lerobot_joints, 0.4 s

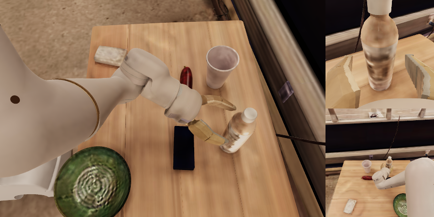R joints 3 52 43 102 -117 76 -50, 721 -130 111, 83 -42 -36, -45 -89 -1, 115. Camera 540 -360 680, 3 46 -89, 100 -8 -1
{"j1.pos": 2.6, "j2.pos": 51.5, "j3.pos": 43.2, "j4.pos": 102.1, "j5.pos": -117.0, "j6.pos": 75.7, "j7.pos": -49.6, "grip.pos": 55}

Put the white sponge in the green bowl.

{"j1.pos": 1.8, "j2.pos": 43.5, "j3.pos": 56.2, "j4.pos": 112.6, "j5.pos": -102.1, "j6.pos": 80.1, "j7.pos": -50.6, "grip.pos": 55}
